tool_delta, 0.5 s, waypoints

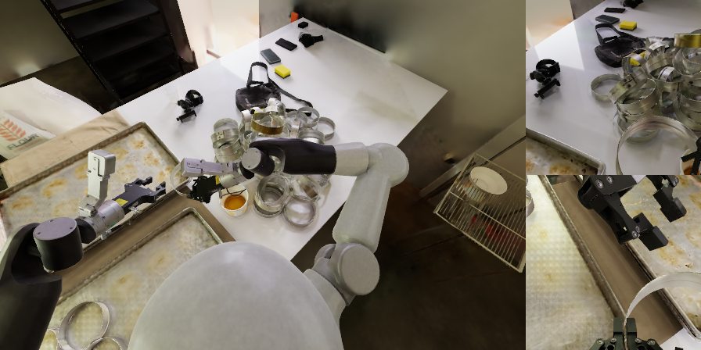R -224 604 299, -85 52 -10, -20 -14 97, 4. L -315 546 305, 25 53 81, 94 7 -33, 38. Camera 807, 0 85 52, 100 0 0

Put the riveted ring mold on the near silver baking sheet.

R501501500500500500496 L504501572497490502495
